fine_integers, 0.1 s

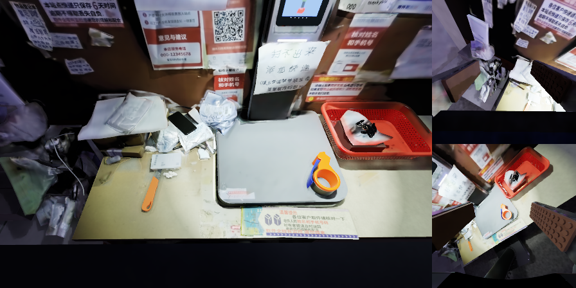R 248 -508 540, 57 -1 -82, -52 -78 -35, 75. L 348 559 540, 72 24 -65, 44 -88 16, 75. Base. Head 0 53. Camera 23 1 760, 60 -1 -80, -1 -100 0
24848,-50780,53961,-26621,9483,-8420,7509,34823,55909,53977,-27161,-7410,-12910,7540,0,0,0,-1,9231

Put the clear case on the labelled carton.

24858,-50784,53970,-26617,9479,-8438,7509,36704,55999,53640,-26393,-6624,-12375,7540,-27,-1,3,0,9229
